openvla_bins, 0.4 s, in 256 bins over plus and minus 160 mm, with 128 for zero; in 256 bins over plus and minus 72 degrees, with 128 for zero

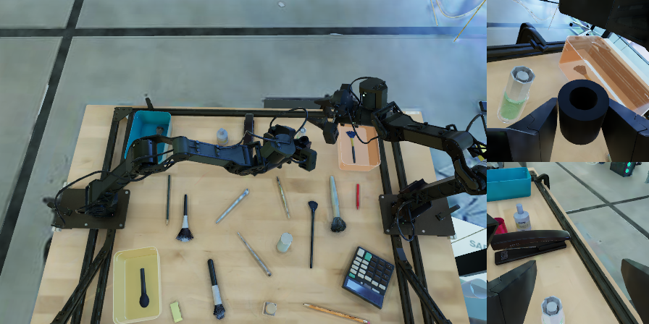R 220 -155 1032, -82 -18 54, 41 -84 35, 62. L 186 -56 1036, 74 -33 59, 67 37 -64, 29. Camera 1046, 0 -41 -91

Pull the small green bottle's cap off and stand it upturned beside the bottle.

128 128 128 128 128 128 201 131 141 170 146 106 133 0
